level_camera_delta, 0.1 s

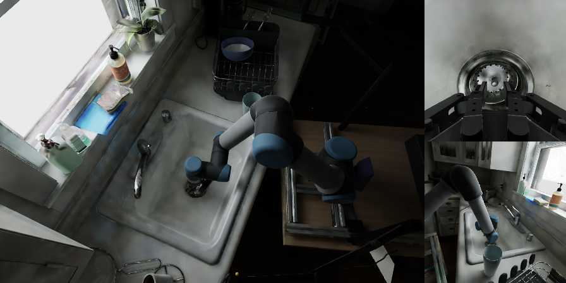R -81 1329 419, -1 100 0, -57 -1 -82, 26. Camera 1142, 0 89 45, 100 0 0

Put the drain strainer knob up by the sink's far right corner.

R505510498500499499474
